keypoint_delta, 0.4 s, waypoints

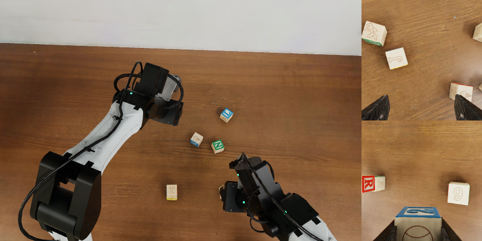R 127 777 166, -32 88 35, 94 34 2, 30. L -25 780 404, 33 86 38, 91 -18 -38, 61. Camera 906, 1 90 43, 100 -1 0

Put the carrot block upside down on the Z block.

R483515477582522519562491514 L526519549437537495432511453
